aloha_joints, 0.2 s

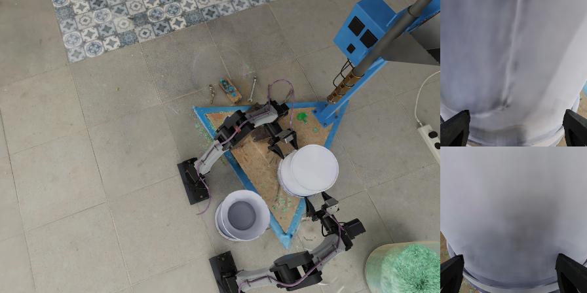R joints 4 132 99 -42 -77 -72, 450 -35 142, -1 98 -22, 100 0 -5, 73. L joints 16 130 96 -71 78 102, 427 178 147, 21 -96 -19, -97 -23 6, 72. Camera 42 10 1262, 10 26 -96, 94 -35 0
[0.272, 2.266, 1.676, -1.247, 1.367, 1.781, 0.81, 0.070, 2.300, 1.725, -0.740, -1.342, -1.254, 0.81]

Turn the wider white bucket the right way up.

[0.200, 2.203, 1.716, -1.424, 1.440, 1.722, 0.80, 0.120, 2.257, 1.786, -0.891, -1.423, -1.199, 0.80]
